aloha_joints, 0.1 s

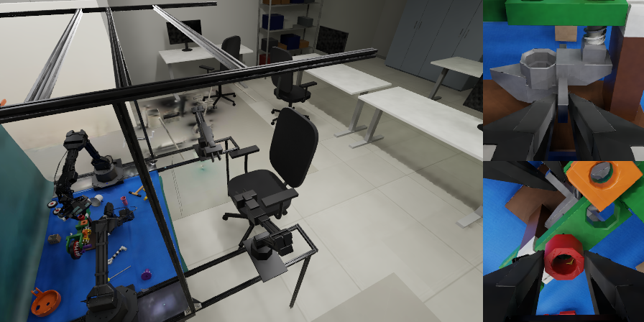R joints -15 15 4 -1 69 -54, 116 -66 128, 1 -1 -100, 79 62 0, 27. L joints -14 55 -11 80 84 -134, 83 -41 41, 99 -11 -13, -11 -99 -1, 7. Camera -346 1033 1182, -32 -70 -63, -91 42 0
[-0.244, 0.960, -0.192, 1.388, 1.466, -2.340, 0.10, -0.267, 0.269, 0.078, -0.014, 1.206, -0.948, 0.41]

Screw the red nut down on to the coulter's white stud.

[-0.246, 0.929, -0.176, 1.387, 1.471, -2.334, 0.00, -0.267, 0.269, 0.078, -0.014, 1.206, -0.948, 0.00]
